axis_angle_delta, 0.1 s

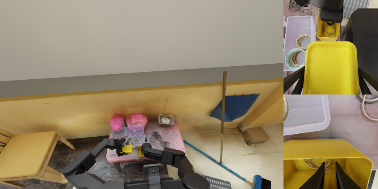R 380 2 34, 9 -1 -100, -5 -100 1, 18. L 373 186 168, 1 -58 -81, -100 -2 1, 89. Camera -49 53 1280, 70 -4 -71, -7 -100 -2

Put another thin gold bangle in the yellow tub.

right position: 1.1 0.1 4.1; rotation: 0.11 -0.97 0.23 4.4; gripper: 2.0
left gripper: 4.8
